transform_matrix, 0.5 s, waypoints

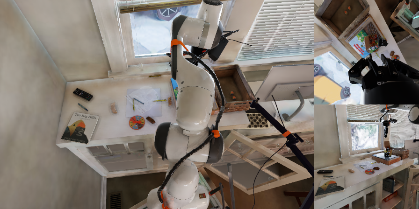R 473 -366 312, 2 1 -100, -50 86 0, 41. Camera -27 113 1013, 47 -25 -84, -47 -88 0
matrix: -0.865 -0.502 0.017 0.473 -0.502 0.865 0.013 -0.366 -0.021 0.003 -1.000 0.312; gripper: 0.041

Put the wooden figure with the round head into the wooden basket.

matrix: -0.995 0.103 -0.001 0.536 0.103 0.995 -0.001 -0.178 0.001 -0.001 -1.000 0.222; gripper: 0.053
